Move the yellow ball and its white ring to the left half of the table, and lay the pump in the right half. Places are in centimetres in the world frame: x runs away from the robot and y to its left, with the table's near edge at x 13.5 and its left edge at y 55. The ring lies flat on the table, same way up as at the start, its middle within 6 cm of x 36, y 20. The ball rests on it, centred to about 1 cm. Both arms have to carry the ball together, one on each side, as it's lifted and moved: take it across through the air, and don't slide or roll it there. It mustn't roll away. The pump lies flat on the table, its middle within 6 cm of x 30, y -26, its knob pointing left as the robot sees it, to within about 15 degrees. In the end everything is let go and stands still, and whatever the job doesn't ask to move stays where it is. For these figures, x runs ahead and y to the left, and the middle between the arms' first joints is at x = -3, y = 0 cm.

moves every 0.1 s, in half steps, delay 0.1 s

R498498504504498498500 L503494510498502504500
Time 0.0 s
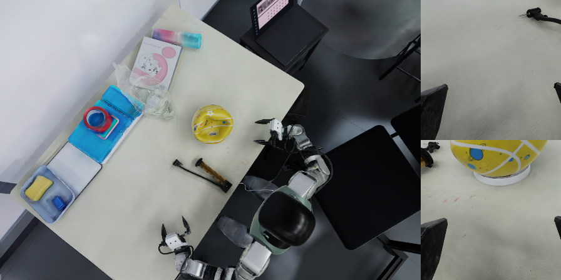C576 R547802335406531511513504599082e603775288 L460802243466531589592491538081e519779192

R494496508510498497500 L507488520495504510500
R487492515521494491491 L515476545491510520492
R481488519529492490492 L520468561488514527492
R485488515525494491495 L517476549491512522495
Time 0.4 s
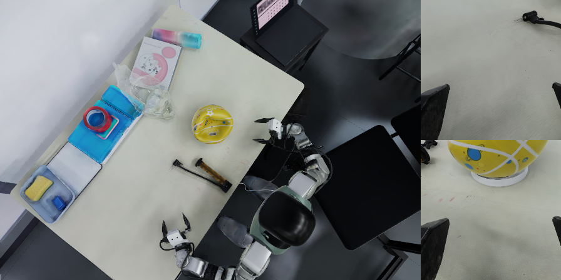C576 R545800337406533512511495599075e603774290 L462798250467531589594501535075e519779192

R485490515525494491493 L517474551491512523493
R483488519529492490493 L517468559488514527493
R483488517527492490495 L517468555491514525500
R483490519527492490494 L521472557489514525495
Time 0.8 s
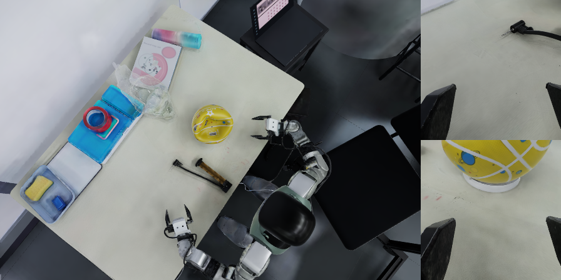C576 R543799340408537513506479598069e602773293 L466794259469532590595517527068e518779193

R481488521531492490494 L520472561486514529495
R483488519527492492500 L517474553489512525500
R485494519527492490500 L519482555486514527500
R481494523531492488500 L520484563484514531500
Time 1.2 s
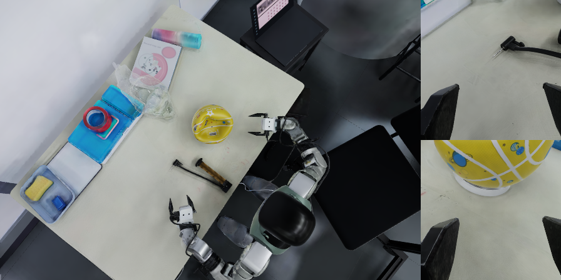C576 R540797343409540515500465594064e600773295 L470790269471533590593532519064e515779196

R485494519527494492500 L515488551488512527500
R485496519529494490500 L517492553488512527500
R481494523531492488500 L520492563486514531500
R483494519525494491500 L517492553489512525500
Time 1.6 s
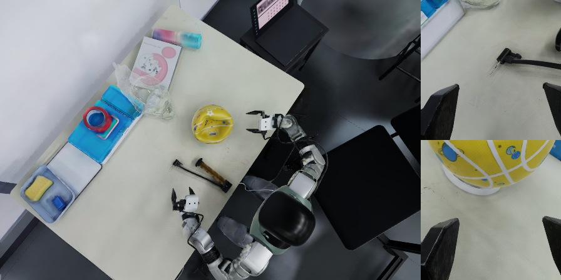C576 R537796346411543518493449586064e598772298 L473788279473534590587549508064e511779200

R485496519527492490500 L519496553489512525500
R483494521531492490500 L520492561486514529500
R483494519527492492500 L515492553491512525500
R483496519527494490500 L517500551486512527500
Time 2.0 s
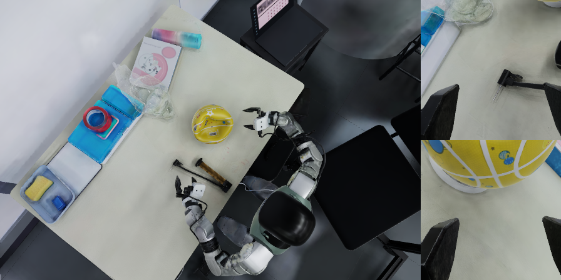C576 R534796349413545521486437577064e596771301 L478786289475536590579562497064e507778207

R481496523531492488500 L519500561486512531500
R483494519527494492500 L515494553491510525500
R485498519527492492500 L513508551488510527500
R481500523531492490500 L515514559486512531500
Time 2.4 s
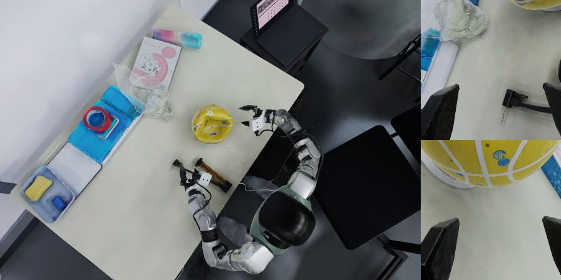C576 R532796352415546525480428566064e593770304 L481788298475539589569572488064e504777214

R483498519525492491500 L513508553490512527500
R485502519527492490500 L513516553488512527500
R485502519527492492500 L513518555490512527500
R483502519527494492500 L513514555490512527500
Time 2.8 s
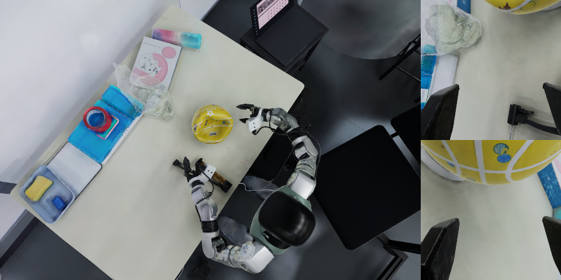C576 R529797355416547528472419552064e591769306 L485791308476541588556580478064e503776221

R485504517523494491500 L511516545491510525500
R487500515520496493500 L508510539493508522500
R487498515518496495500 L510504539495508520500
R489498511514496497500 L506502530497508518500
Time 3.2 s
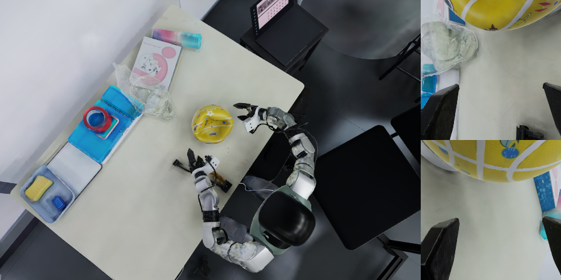C576 R527799357418548531467416542064e588768308 L487795314476543587545584471064e503775228

R489494511512496497500 L504498526497506514500
R494494508510496499500 L503496522499506512500
R494494508508498498500 L503494522499504510500
R492494508508498498500 L505494522499504512500
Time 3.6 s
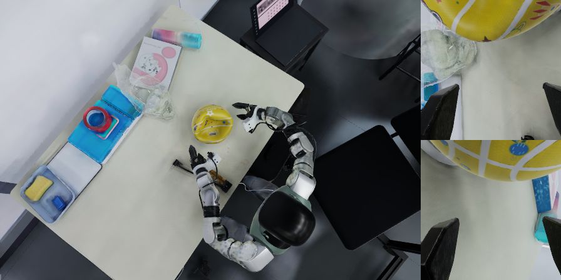C576 R526799358418548532464414537064e587767309 L488797317476544586540586467064e503773232

R489492509510498499500 L505492524499504512500
R491492512510498499500 L505492522499506512500
R493492510506500500500 L501490516502504508500
R496490506 L501488512502502506500
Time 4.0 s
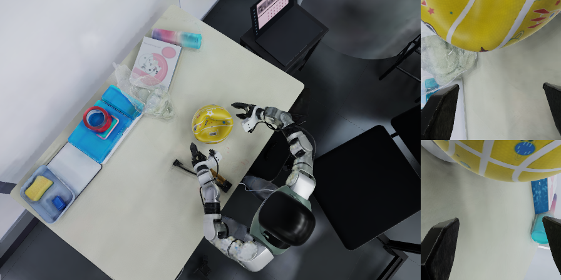C576 R525800359419548533462414533064e586767309 L489798319476545586535587465064e504773234

R496490504 L501486510
R496490504 L501486510
R496490506 L500486508
R496490504 L500486508
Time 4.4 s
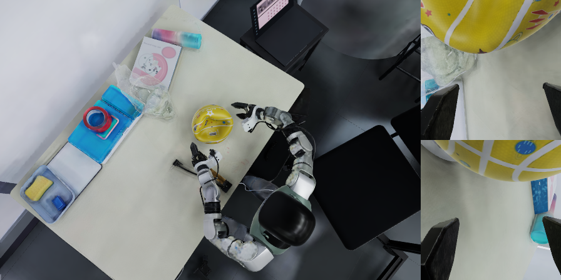C576 R525799359419548533462413533064e586767309 L489798319476544586535587465064e504773234

R496494504 L500490506
R498496502 L500492504
L500496502
hold
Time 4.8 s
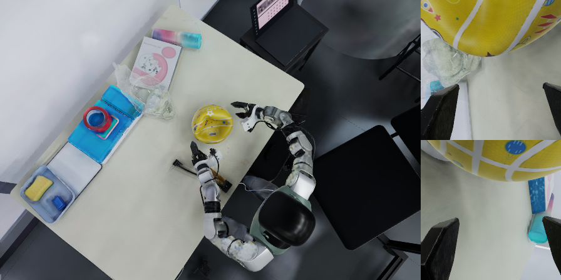C576 R525799359419547534463413532064e586767310 L489797320475543587534588466064e504772235

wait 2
R488504499 L501504512
R474510498 L501508524
R456520497 L500518542
R448532493 L497528548
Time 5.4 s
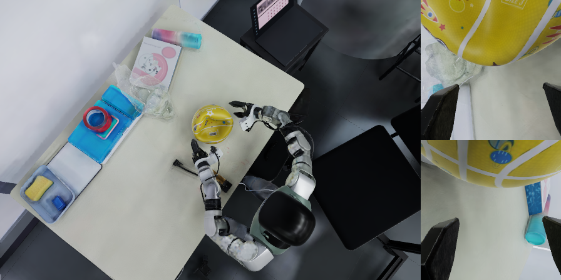C576 R520798360418546534465412532064e583767310 L489796325475542587532589466064e506770240

R457530485 L504528540
R469524480 L505526524
R479512479 L511522511
R481508479 L520518509496502496500
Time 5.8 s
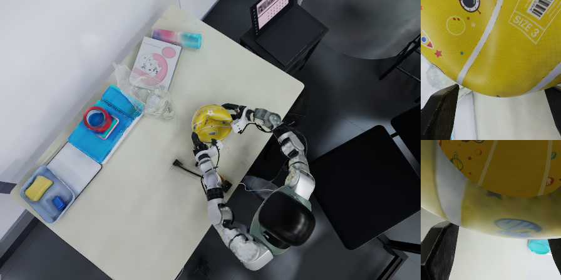C576 R515801359419546535465412533064e579769310 L490798331473541587531589467064e509767247

R485508477500494496500 L520514505496504494500
R487508479500494498500 L520512505498504494500
R487494481498492498500 L520496505498506494500
R487482483498492498500 L520482505498506494500
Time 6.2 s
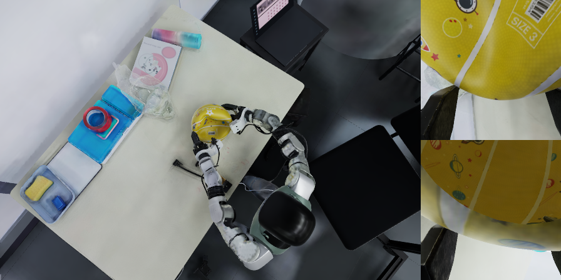C576 R514801358420547537464413532064e580769309 L489799331472542586532589467064e510766248

R487454485498494500500 L520454507498506494500
R485430487500494504500 L520432509502506496500
R485426489502494506500 L521428511506506498500
R487440489502494504500 L519434513506506498500
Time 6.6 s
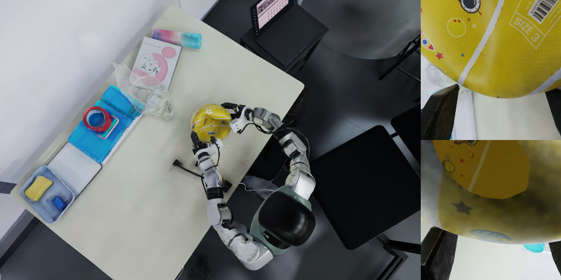C576 R514793357420549535462414533063e581769309 L489792331473545585534587464064e507766247

R489464489 L517454513506506500500
R489478489 L517470513506506500500
R489490489 L517482511506506500500
R491492489 L517484511506506500500
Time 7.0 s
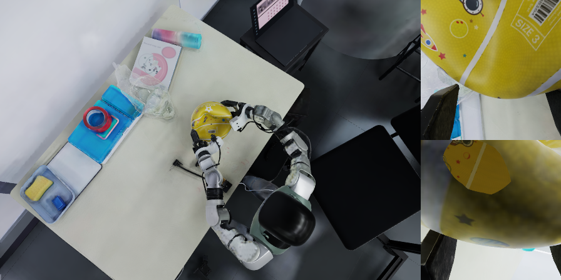C576 R514789357420548535462414533063e582768310 L490789331473545585535587465064e506765246

R491492489 L517484513506508500500
R491492489 L517486511506508500500
R489494489 L515488511504508500500
R491496489 L515488511504506500500
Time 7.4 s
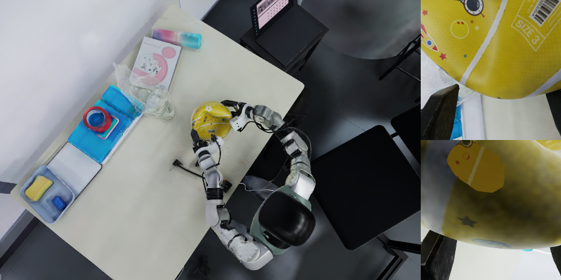C576 R514789357420548535462413532063e582768310 L490788331473545585534587465064e506765246

R490498491 L516490509504506500500
R490498491 L514490509504506500500
R485490477500496504500 L510482497504504500500
R482484465500494504500 L507474482
R473474442500492506500 L502466458504500502500
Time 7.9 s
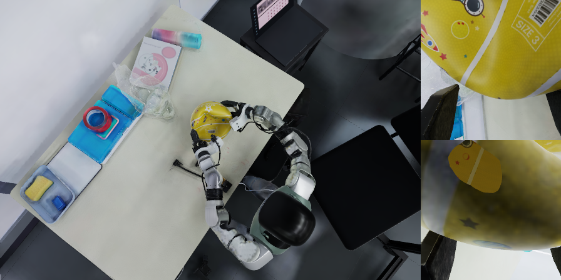C576 R513788355419548535463413532063e583769309 L489787329473545585534587465064e504766244

R468470430500490506500 L501460442504498504500
R470470430500490506500 L503462444504498504500
R468474428502490504500 L503466442506498502500
R468482424502490504500 L502476438504500502500
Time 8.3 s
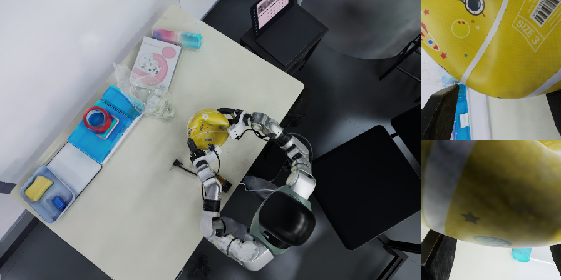C576 R509784345417546531463413532063e584772306 L486782318468544584534588467064e500769234

R465488416502488504500 L498480430504498502500
R465490416504488504500 L498482430
R465494414504488504500 L496486428506498500500
R463498412504488504500 L496486428506498500500
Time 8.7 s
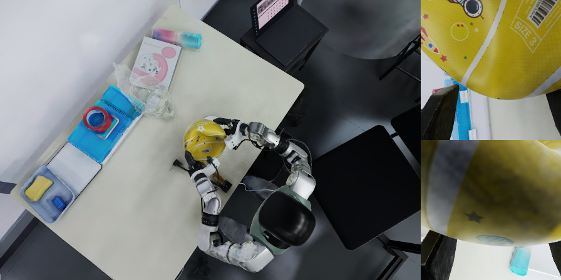C576 R504782332415544528464412530063e583776302 L483782304465543583533589468064e498771222

R465500410502488502500 L494486428506496502500
R465500408502488502500 L494486428506496502500
R465500408502488502500 L492486427506498502500
R465500408504488504500 L490488425506498502500
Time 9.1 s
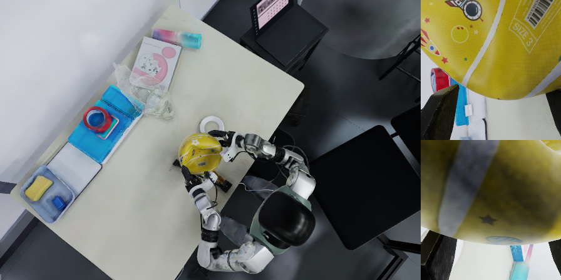C576 R499782319413543524464411528063e580780297 L480781290460543581534589470064e499771209

R465502408504488502500 L490488427506498502500
R467502408504488504500 L490490429506496502500
R467508408504488502500 L490496429506496502500
R467512406504488502500 L490502429506498500500
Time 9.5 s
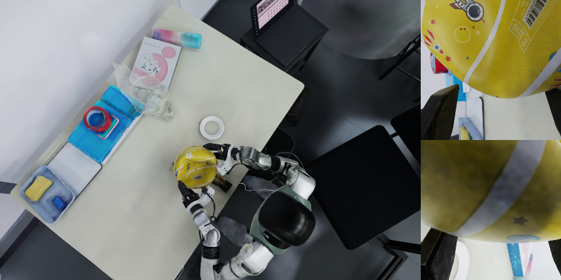C576 R495783307412542521464410526063e576783292 L477782276455541579534590472064e503769195

R467516406502488500500 L488506429506498500500
R469526410502488502500 L488516433506498500500
R471536414502488502500 L489524439506498502500
R474534424502488502500 L491524451
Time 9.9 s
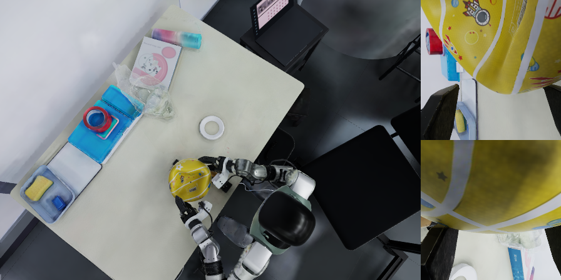C576 R490788295411542518463410524063e573785286 L474786263453541578535590474064e508765184

R480536437502488502500 L492530465
R485536449502490502500 L497532478504502500500
R491544453500490498500 L495544476
R495546456498490494500 L496544474494496496500
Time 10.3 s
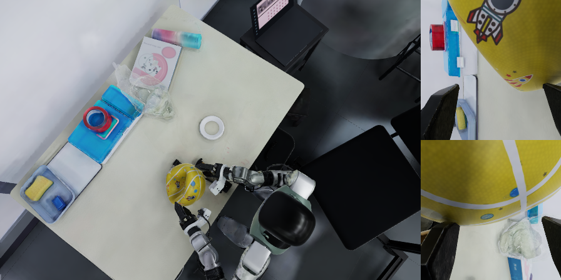C576 R487791291409537520467408522062e573786283 L473789260453534581532592479063e512763181

R499548456496488492500 L499548478490496493500
R498534462496490496500 L503544482490498493500
R500528470498492496500 L503542482492498496500
R502532470496492494500 L501538482494498498500
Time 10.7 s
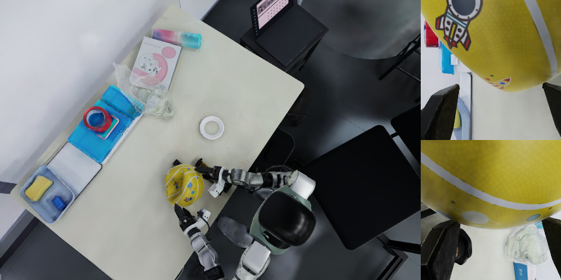C576 R487795289409538518466408521062e573786282 L474794259454536581534592478063e512765181

R502536468496492494500 L495534480492496498500
R504538468496494492500 L495534480492496498500
R506542468497492490500 L493532480492494498500
R506538468495492490500 L493528482492494500500
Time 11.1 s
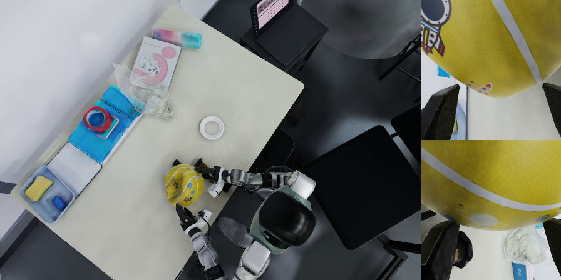C576 R486797289408535518469407521063e574786282 L474796259454535581534592479063e513766182

R508536466495492488500 L493524480490494497500
R508534466495492486500 L495522478490496497500
R510534467495490486500 L495522478490496497500
R510534467495490486500 L495522478490496497500
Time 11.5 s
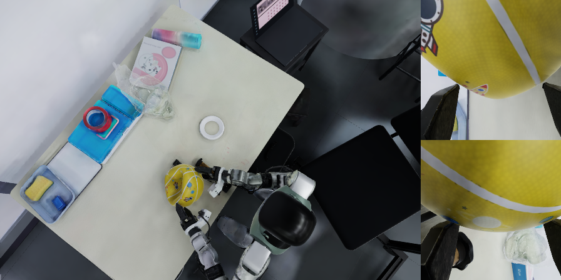C576 R486797290408535519469407521063e574786282 L474797259454535581533592479063e513766182

R510534467495492486500 L495520478490494497500
R510534467495492486500 L497518482492496496500
R510534467495492486500 L499514488494496498500
R510534467495492486500 L498506494
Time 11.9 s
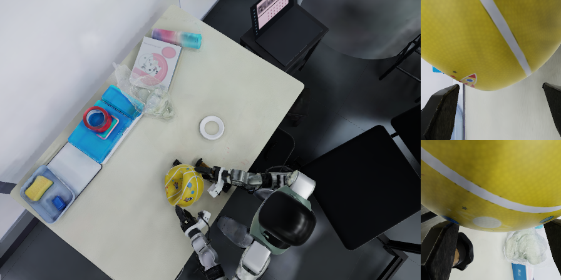C576 R486797289408535518469407520064e574786282 L473799257453538579534591477063e513766182

R510534469495492486500
R510534467495492486500
R510534467495492486500
R510534467495492486500
R508530470497492488500
R508528472497492488500
R507522478497494490500
R505518482498496492500
R505512488498498494500
R502508492498498496500
R502506496500498498500
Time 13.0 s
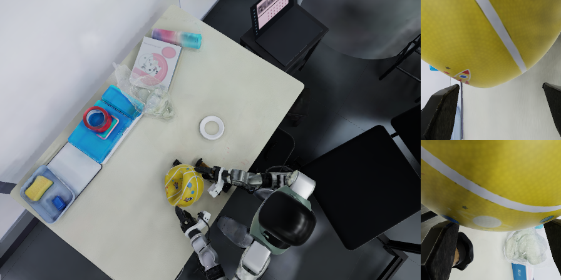C576 R486797290408535518469407520064e574786282 L473799257452539579535591476063e513766182

R504502498500500500500
R506502502
R510500505
R510500503
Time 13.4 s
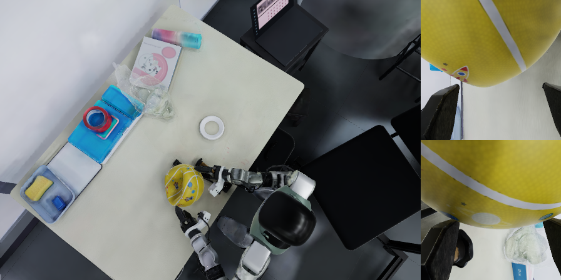C576 R486797291408535518469407520064e574786283 L473799257452539579535591476063e513766182

R508500500
R506502500
R506502498
R504504494
